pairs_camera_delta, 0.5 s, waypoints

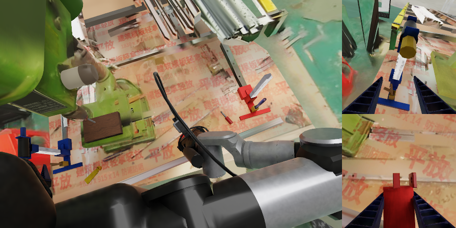R 69 95 802, -22 -11 97, 76 -64 10, 52. L -505 214 686, -30 -75 58, 86 -48 -17, 62. Camera 843, -11 -29 -95

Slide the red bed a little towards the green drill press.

R: position x=-6 y=+4 z=-4 rotation rx=+0.6 ry=+1.1 rz=+4.4 grip=-41 | L: position x=+14 y=+36 z=+34 rotation rx=-4.6 ry=+15.6 rz=-14.0 grip=-1
